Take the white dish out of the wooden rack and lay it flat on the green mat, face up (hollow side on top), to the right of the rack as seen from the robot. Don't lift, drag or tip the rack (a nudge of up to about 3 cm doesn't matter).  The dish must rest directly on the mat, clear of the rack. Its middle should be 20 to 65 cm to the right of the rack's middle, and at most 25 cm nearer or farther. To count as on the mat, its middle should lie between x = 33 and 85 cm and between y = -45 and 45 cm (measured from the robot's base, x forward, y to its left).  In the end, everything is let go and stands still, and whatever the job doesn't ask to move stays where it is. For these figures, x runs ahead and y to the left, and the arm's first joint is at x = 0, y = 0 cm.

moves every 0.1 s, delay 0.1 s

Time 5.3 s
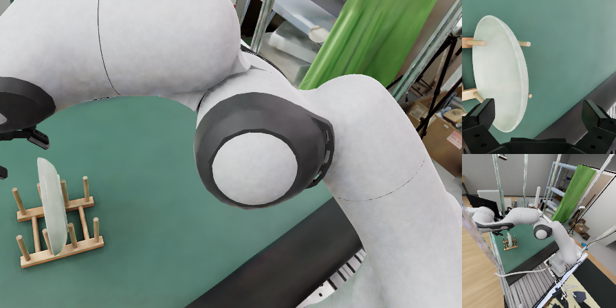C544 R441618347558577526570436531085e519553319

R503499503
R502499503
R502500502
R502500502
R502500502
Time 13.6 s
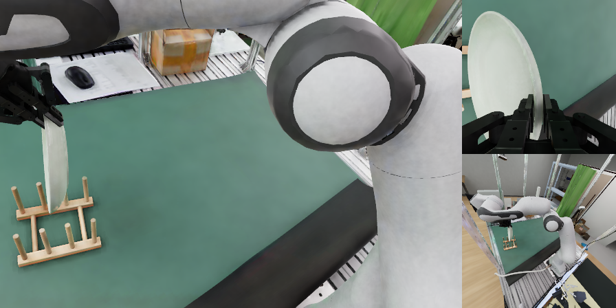C544 R451602358549584522577446534008e534532323

R556505517493495513491
R556511515493494513491
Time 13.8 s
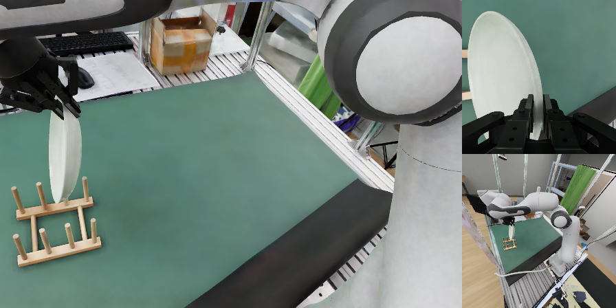C544 R459601364541589518581455537008e546522324

R550511515493494514491
R547510517493495516491
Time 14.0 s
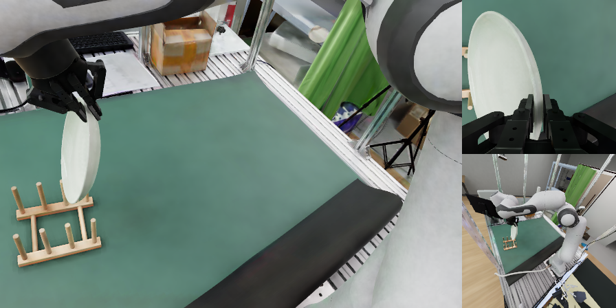C544 R466604366535592515583462540008e555516322

R544508519493495517491
R542507521494495517491
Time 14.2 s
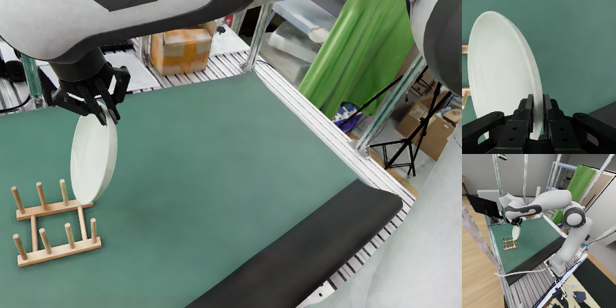C544 R471606369530595512585468542008e561513320

R540508521494495517491
R537509521494494518491
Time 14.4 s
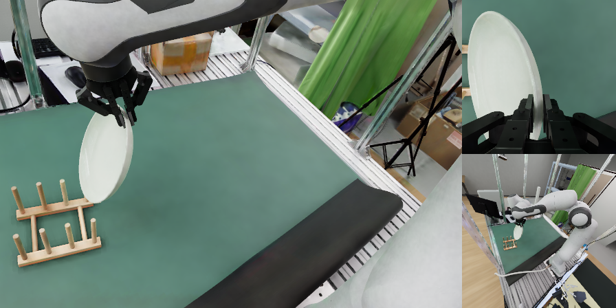C544 R478608372522597508587476544008e567510317

R534510521493494518491
R532511521493494518491
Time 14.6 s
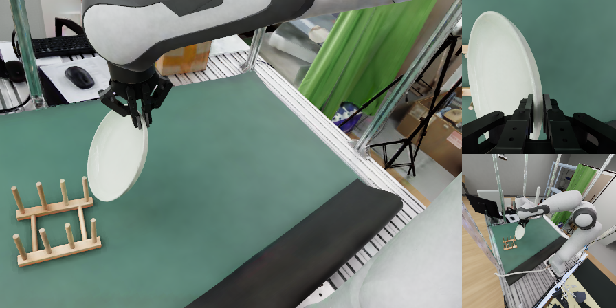C544 R486612377512599503588488546008e573508314

R530512522494495518491
R528513523494495518491
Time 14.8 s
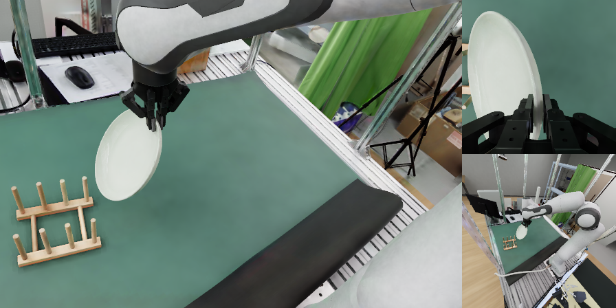C544 R492615380504600499588497547008e576507312

R517507516497495514491
R515508516496495514491
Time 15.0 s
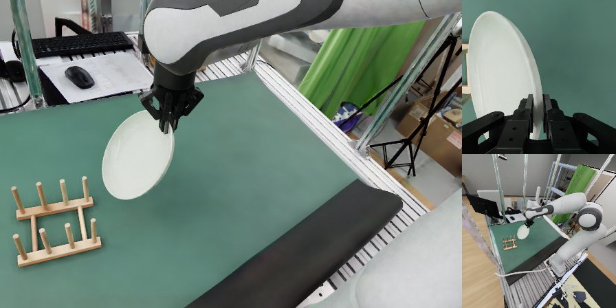C544 R497619383497600495588505547008e579507312

R513510517496494515491
R515514520494494517491
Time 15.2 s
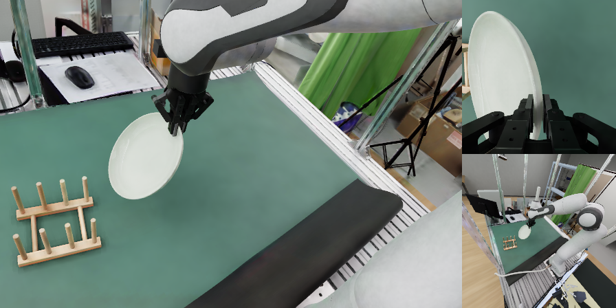C544 R500621384493599493588510547008e580506312

R519518524494495517491
R519522526494495517491
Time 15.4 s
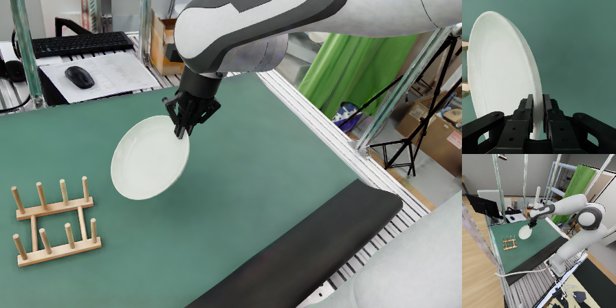C544 R505624387484598487585521548008e581506313

R516525527494495517491
R512529527493494517491
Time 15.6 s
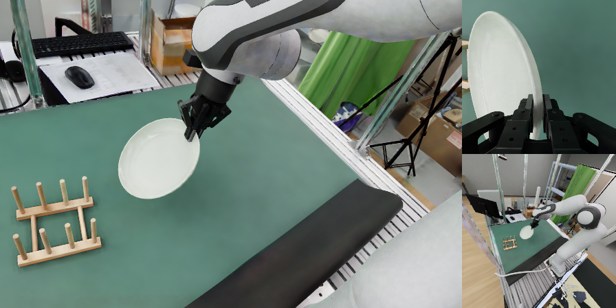C544 R509627389478596484584527547008e581507314

R510533527493494517491
R508533527493494517491
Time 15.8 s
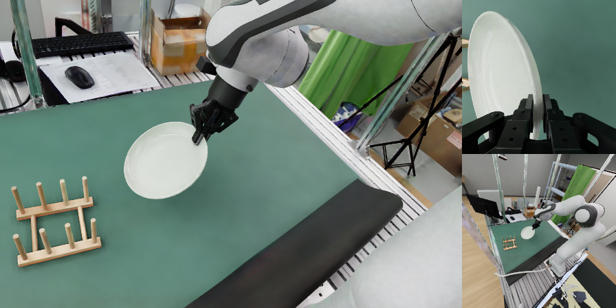C544 R513632391470593480581536547008e581507318

R506536526492494517491
R503536526491494518491
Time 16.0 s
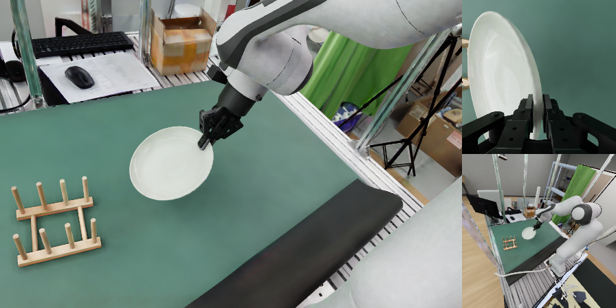C544 R518639394462589476577545545008e579509324

R500534525490493518491
R497535526491493517491
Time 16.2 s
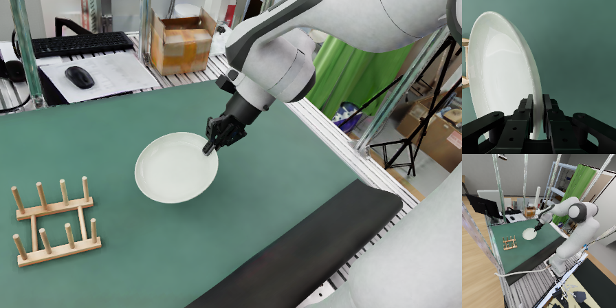C544 R521644395457586473574551544008e578511329

R495538526491493516491
R493538525492494515491
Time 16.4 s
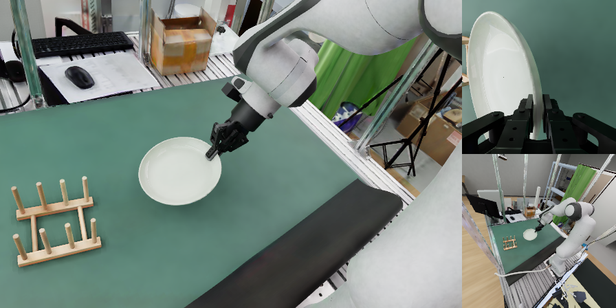C544 R523649397452582469570557543008e577514336

R490530521494494513491
R488527519496495510491
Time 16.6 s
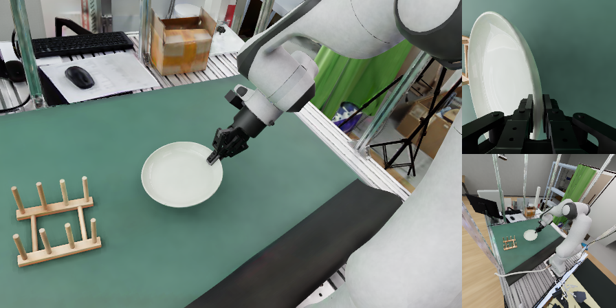C544 R525657399448578464566563541008e576518344

R486522516498496508491
R484518514499496507491
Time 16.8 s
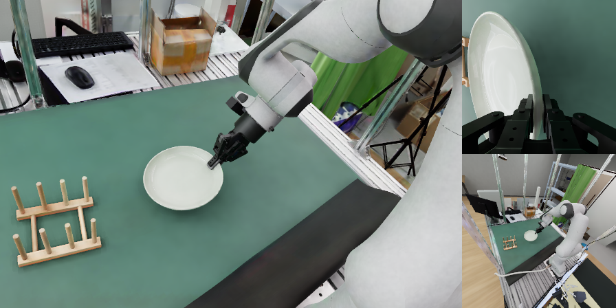C544 R526660399447577464565564541008e575521347

R484515513499496506491
R485513513499496505491
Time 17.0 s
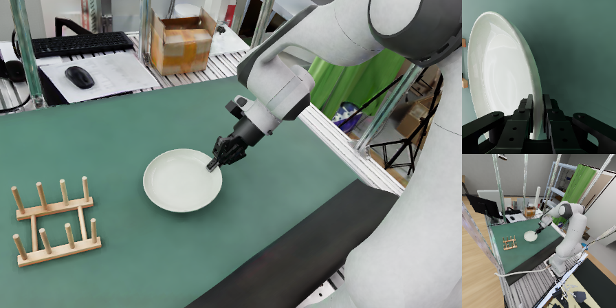C544 R525664400446576463564565540008e574523350

R486511513500496505491
R487510513500497505491
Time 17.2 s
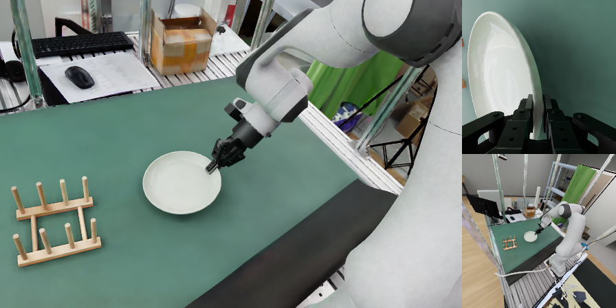C544 R525666400446575462564566540008e574524352

R487510512500497505491
R487510512501497505491
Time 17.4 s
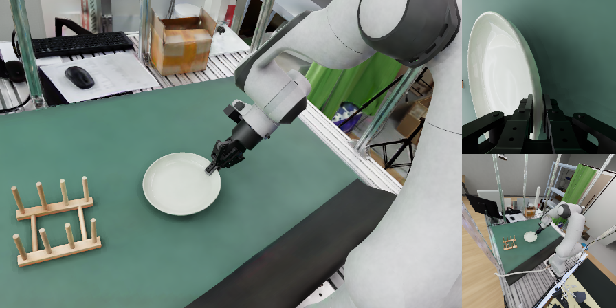C544 R525667400446575462564566540008e574525353

R487510512501497505491
R487507512501497505491
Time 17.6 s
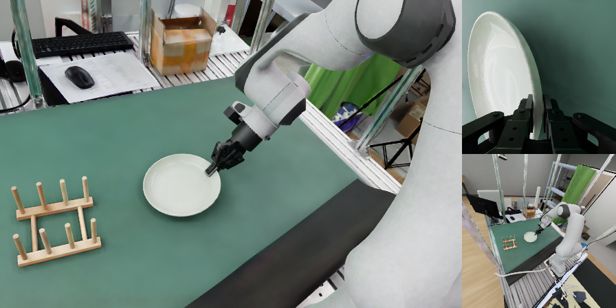C544 R526668400446575462563566540008e573526354

R486505513501497504491
R486503513501497504491
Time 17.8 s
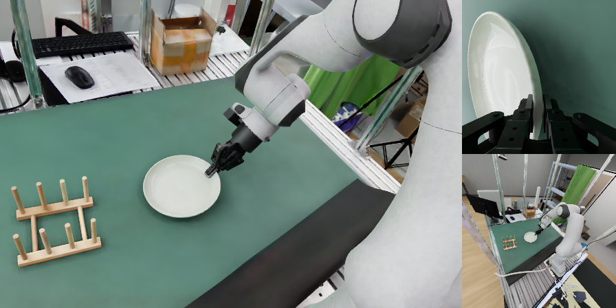C544 R526669400446575461563566540008e573527354

R486501512501497504491
R486501512501497504491
